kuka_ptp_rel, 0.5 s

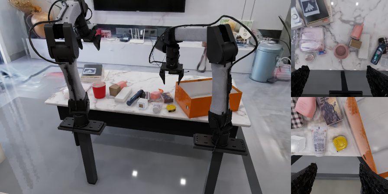R joints 47 99 90 -77 5 45, 236 -79 163, 11 -1 -99, 2 -100 2, 69. L joints 12 78 99 -85 5 11, 273 357 305, 43 1 -90, 0 -100 -1, 94. Camera -706 -149 602, 85 18 -49, 21 -98 0

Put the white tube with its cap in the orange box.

R: PTP_REL {A1 3.85, A2 8.27, A3 3.09, A4 3.08, A5 -2.47, A6 4.07}
R: GRIP(67.7)
